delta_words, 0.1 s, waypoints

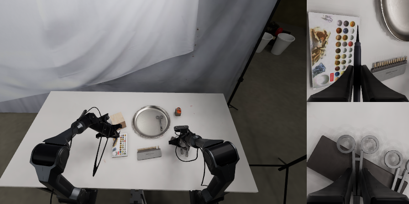R 168 928 425, -2 94 34, 100 1 4, 11. L -216 846 432, 44 89 8, 88 -45 16, 9. Camera 956, 0 78 63, 100 0 0

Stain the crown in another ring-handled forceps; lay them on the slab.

R right 0 cw 1 close 11 L right 0 tipaway 0 close 9
